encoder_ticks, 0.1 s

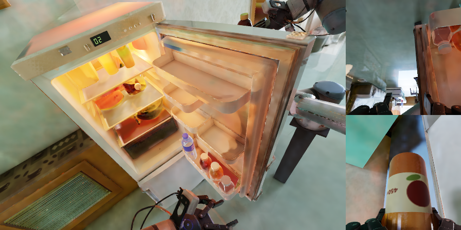R joints 45 -151 122 -90 -37 -54, 341 -304 484, 78 35 -52, -41 91 0, 70. L joints 53 -153 154 -116 -146 61, 80 280 267, -31 -81 -50, 93 -36 0, 53. Camera 12 381 808, 62 -39 -68, -69 -67 -25
2560,332,3435,1020,1623,1432,70,2651,305,3805,726,388,2745,53

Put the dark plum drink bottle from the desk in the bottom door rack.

2630,166,3404,1169,1600,1493,30,2651,305,3805,726,388,2745,53
